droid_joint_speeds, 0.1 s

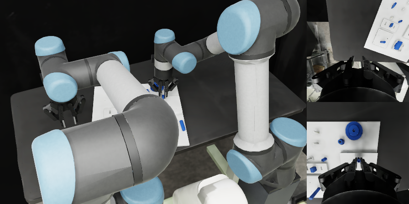R joints -172 -72 116 -134 -90 27, 488 -47 55, 0 0 -100, -33 -94 0, 11. L joints -182 -109 126 -107 -90 -2, 342 371 209, -1 0 -100, 0 -100 0, 27. Camera -441 413 974, 67 -30 -68, -41 -91 0

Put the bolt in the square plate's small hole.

[0.05, -0.12, -0.06, 0.18, 0.00, 0.05, 1.00, 0.00, 0.00, 0.00, 0.00, 0.00, 0.00, 0.68]
